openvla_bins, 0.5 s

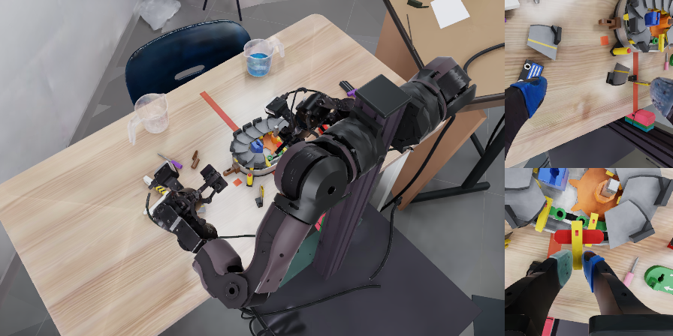R 92 -67 1219, -23 31 92, 63 -67 39, 9. L -117 56 1087, 18 -14 97, 72 -65 -22, 92. Camera 1105, 0 -53 -85

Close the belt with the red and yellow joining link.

112 129 134 127 159 176 0 128 128 128 128 128 128 254
